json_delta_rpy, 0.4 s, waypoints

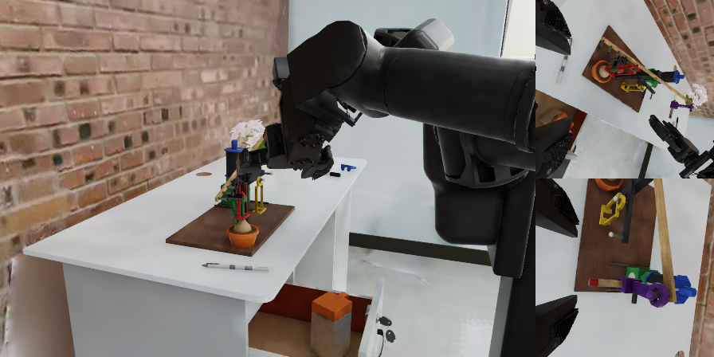R 379 -122 145, 59 3 -81, 12 -99 5, 78. L 305 238 210, 40 -68 -61, -86 -50 1, 82. Camera 55 958 423, 34 -90 -27, -94 -35 0

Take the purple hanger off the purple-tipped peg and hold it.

{"right": {"position": {"x": 36.1, "y": -14.1, "z": 70.8}, "rotation": {"roll": 3.8, "pitch": -8.7, "yaw": -6.2}, "grip": 0.97}, "left": {"position": {"x": -0.1, "y": 0.9, "z": 0.4}, "rotation": {"roll": 0.2, "pitch": 0.1, "yaw": 0.1}}}
